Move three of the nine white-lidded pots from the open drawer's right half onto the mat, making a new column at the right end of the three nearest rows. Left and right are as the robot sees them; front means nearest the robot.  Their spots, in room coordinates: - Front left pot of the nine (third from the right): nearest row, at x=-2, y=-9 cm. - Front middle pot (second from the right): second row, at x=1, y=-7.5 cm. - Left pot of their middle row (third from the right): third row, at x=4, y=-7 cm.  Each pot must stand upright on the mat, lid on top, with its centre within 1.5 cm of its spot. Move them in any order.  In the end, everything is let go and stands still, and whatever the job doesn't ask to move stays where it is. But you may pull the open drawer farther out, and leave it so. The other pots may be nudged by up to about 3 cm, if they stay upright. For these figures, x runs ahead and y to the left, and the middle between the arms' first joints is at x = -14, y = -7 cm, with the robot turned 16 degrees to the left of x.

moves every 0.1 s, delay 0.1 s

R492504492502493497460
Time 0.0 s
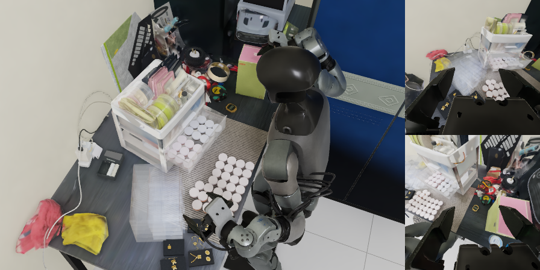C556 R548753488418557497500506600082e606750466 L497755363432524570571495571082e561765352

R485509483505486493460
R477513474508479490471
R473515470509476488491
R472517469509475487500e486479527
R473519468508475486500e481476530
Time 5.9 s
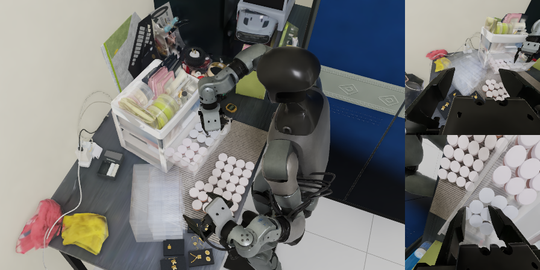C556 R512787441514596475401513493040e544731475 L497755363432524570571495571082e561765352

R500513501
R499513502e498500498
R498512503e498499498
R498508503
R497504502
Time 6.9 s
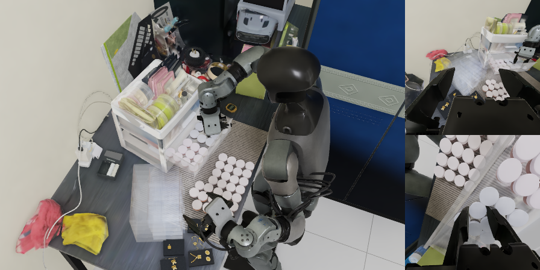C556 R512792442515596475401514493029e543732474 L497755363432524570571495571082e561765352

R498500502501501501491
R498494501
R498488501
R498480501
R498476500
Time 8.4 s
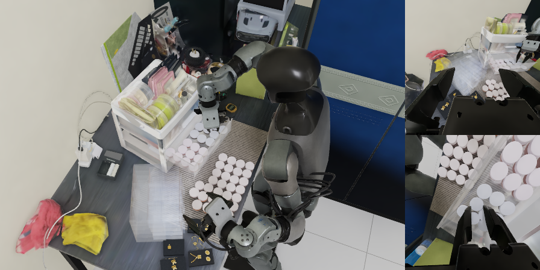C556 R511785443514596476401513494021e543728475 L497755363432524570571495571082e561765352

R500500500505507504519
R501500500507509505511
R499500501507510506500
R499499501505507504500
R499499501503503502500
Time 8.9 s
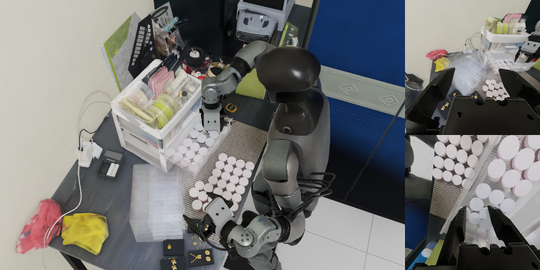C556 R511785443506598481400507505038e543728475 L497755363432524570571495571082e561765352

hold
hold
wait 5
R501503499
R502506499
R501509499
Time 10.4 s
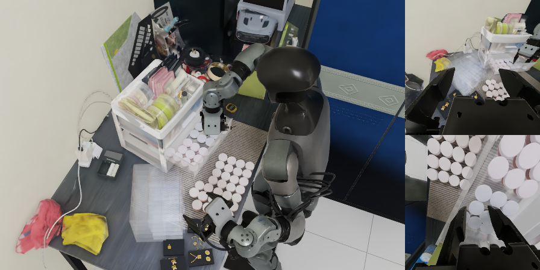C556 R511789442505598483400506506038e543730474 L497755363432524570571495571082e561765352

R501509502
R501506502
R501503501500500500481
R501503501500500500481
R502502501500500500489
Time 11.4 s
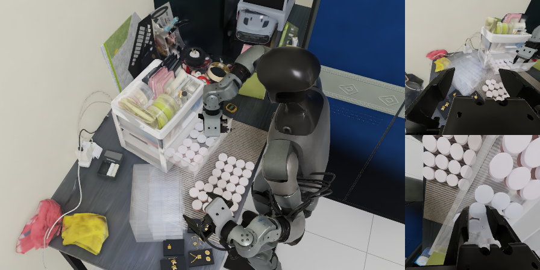C556 R511792442504598483400505505028e543731474 L497755363432524570571495571082e561765352

R499481502
R496474500
R496480499
R497489498
R498494497
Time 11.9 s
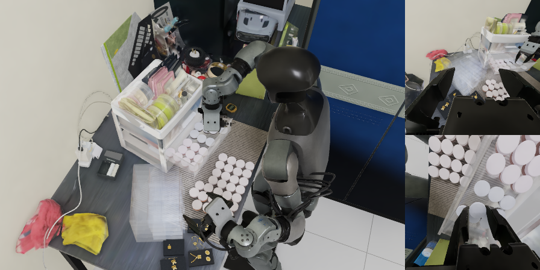C556 R511786444505599484400506506028e543728475 L497755363432524570571495571082e561765352

R497495498
R497495498
R497495498
R497496498
R498497499
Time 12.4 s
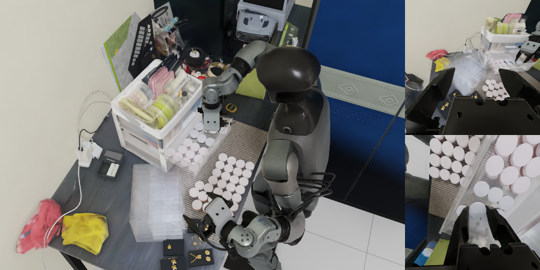C556 R511785444505598483400506506028e543728475 L497755363432524570571495571082e561765352

hold
hold
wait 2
R500484500
R500468500
R503457498
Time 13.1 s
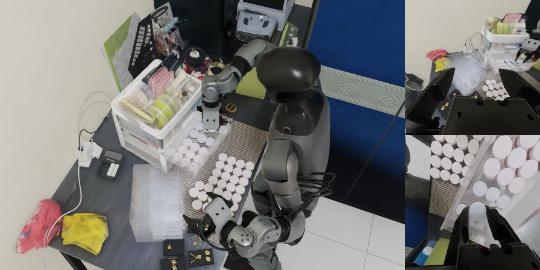C556 R510781444504599483400505506028e543726475 L497755363432524570571495571082e561765352

R507456497
R524472491499503499490
R539487485499505499490
R549499480500505499490
R551501481500506499490
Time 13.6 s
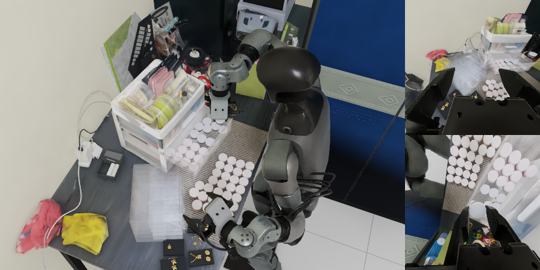C556 R518768440503598482400505508028e545719477 L497755363432524570571495571082e561765352

R542520486501509500490
R533537492501511500490
R531552496501519496490
R529559495500526496490
R524557497501521495490
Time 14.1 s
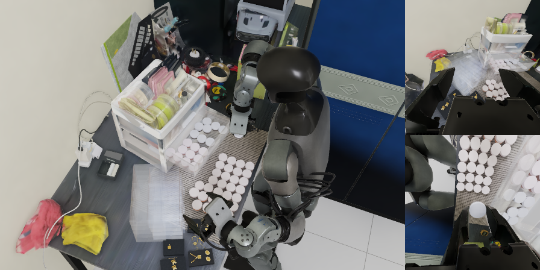C556 R532781434497598481404502526028e544728476 L497755363432524570571495571082e561765352

R515553499501512497490e513529498
R505547501502504500490e509517498
R503545502
R506530501
R506515500
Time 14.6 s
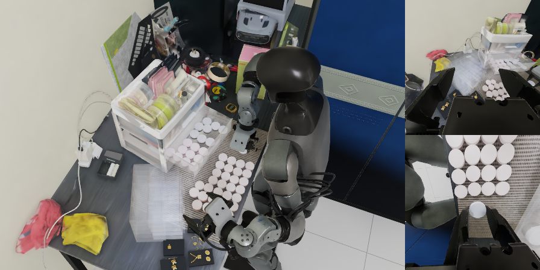C556 R536801433496598483409504542028e548740475 L497755363432524570571495571082e561765352

R506506500
R507504499
R507504499
R508504499
R506503500
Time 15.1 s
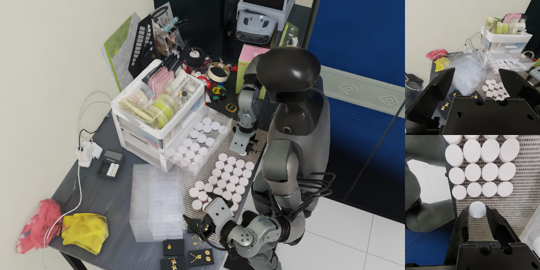C556 R536803433496598483409504541028e549741475 L497755363432524570571495571082e561765352

R504501500
hold
hold
hold
hold
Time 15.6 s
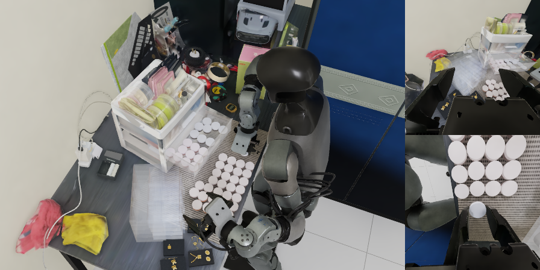C556 R537803433498598483409505541028e549741474 L497755363432524570571495571082e561765352

R499505500
R498509500
R498513500
R499514500
R499512499
R499510499
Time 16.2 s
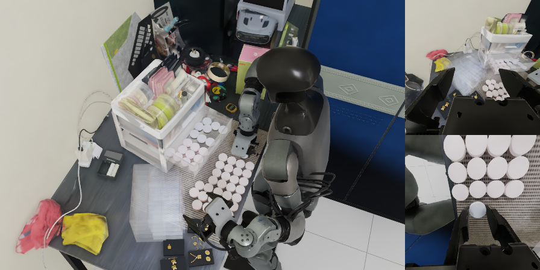C556 R537807433498599483409505541028e549742474 L497755363432524570571495571082e561765352

R499508499
R499507500
R499504500500500500514
R499502500500500500514
R500491499499500500510
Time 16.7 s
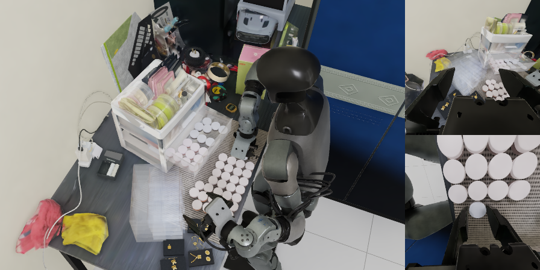C556 R537810433498599483409505541035e549743473 L497755363432524570571495571082e561765352

R500481499
R499462499
R497450498
R491438499500488500500
R486433499499475500500e479439503
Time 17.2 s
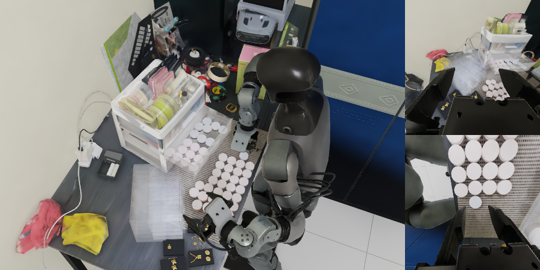C556 R536798434497599483408504539041e548737475 L497755363432524570571495571082e561765352

R482431501500467501500e486423503
R482435501499465501500
R476454500499464499500
R463471503499464500500
R451488505500463501500
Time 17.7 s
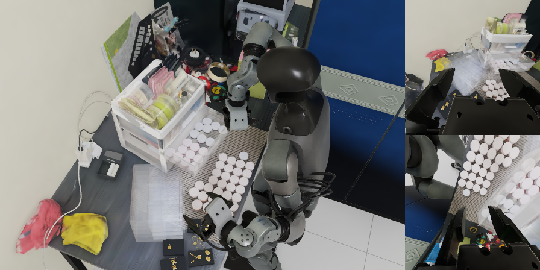C556 R527771434505598482400503492041e544711475 L497755363432524570571495571082e561765352

R443495509501463503500
R449504509501469504500
R459510510501477504500
R477521506501487503500
R489528503501495503500
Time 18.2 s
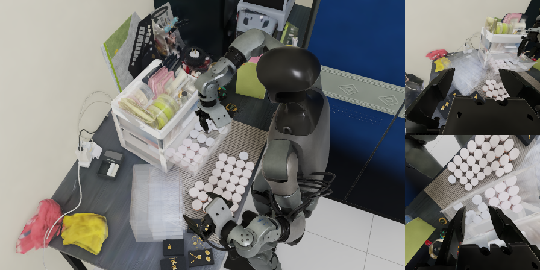C556 R509773435513598485414503449041e539714471 L497755363432524570571495571082e561765352

R496532501
R497531500500501503500
R495518501500501503500
R494505501
R494498501
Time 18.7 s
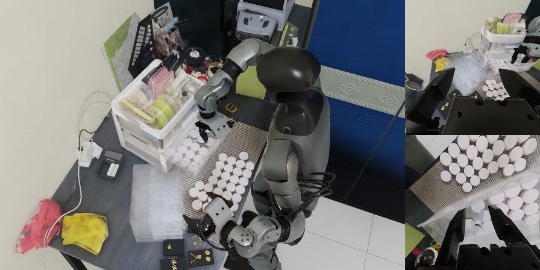C556 R509786435512598485416502446041e537721469 L497755363432524570571495571082e561765352

R495497500
R495497500
R495497500
R495497500
R496497500
R497497500
R498498499
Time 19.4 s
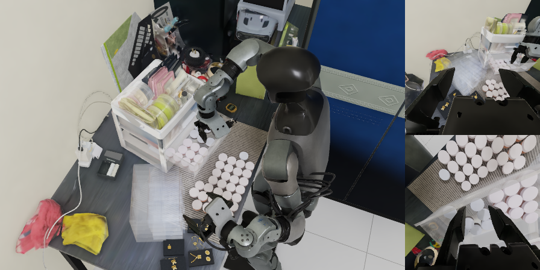C556 R509785436511598485415502447041e537721469 L497755363432524570571495571082e561765352

R499499499
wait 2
R499503501
R499506501
R499510501
R502513501
R503514502
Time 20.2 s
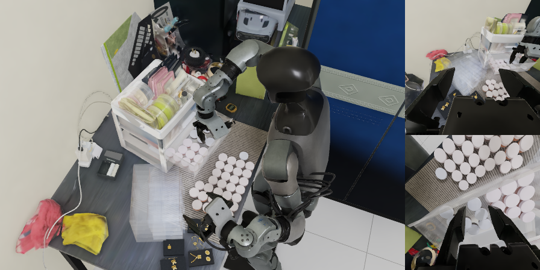C556 R507786435509598485416500447041e537722469 L497755363432524570571495571082e561765352

R503514502
R503514501
R503515502
R503511502
R503507502
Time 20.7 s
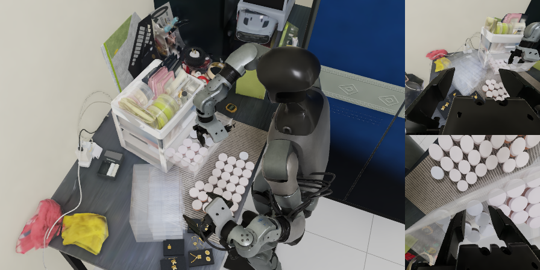C556 R507791435509598485415500447041e536724468 L497755363432524570571495571082e561765352

R503504502501500499479
R504504501501500498479
R504504501501500498488
R504503501501500498492
R504503501500500499492
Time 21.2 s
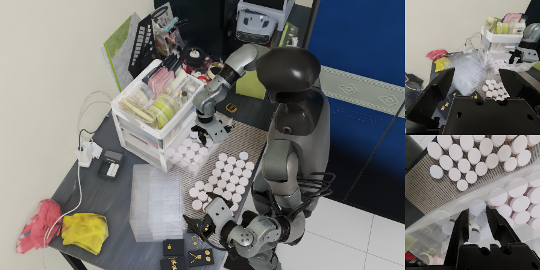C556 R507791435509598485415500447028e536725468 L497755363432524570571495571082e561765352

R503503501500500499492
R503497501
R503490501
R503482501
R499475499
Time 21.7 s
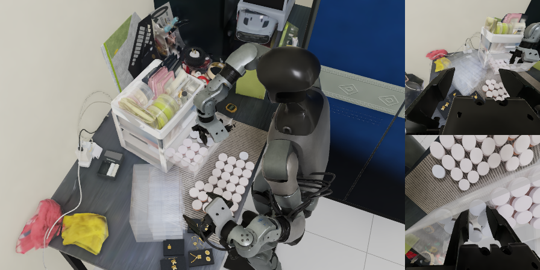C556 R508791436510599486415501447028e536724468 L497755363432524570571495571082e561765352

R497480498
R498488497
R498494498
R497495498
R497495498
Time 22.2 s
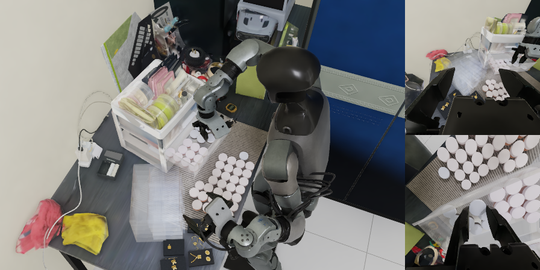C556 R508786436511598487415502447028e537721469 L497755363432524570571495571082e561765352

R497495498
R497496498
R498497499
R499498500
hold
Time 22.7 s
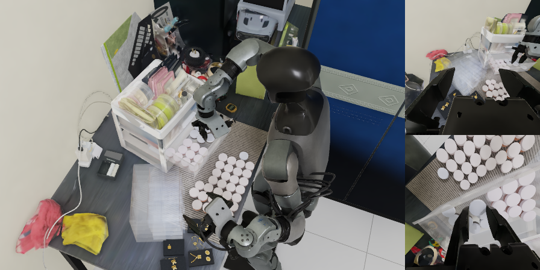C556 R508785436510598486415501447028e537720469 L497755363432524570571495571082e561765352

hold
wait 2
R499483500
R498466501
R502456501
R508457500
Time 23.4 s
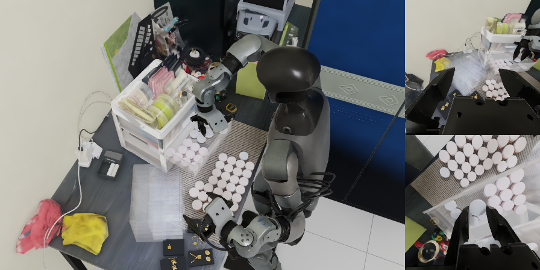C556 R506777437509599486415500447028e538716470 L497755363432524570571495571082e561765352

R528473496499501499490
R545489494
R557500492500502498490
R559503491
R550521495
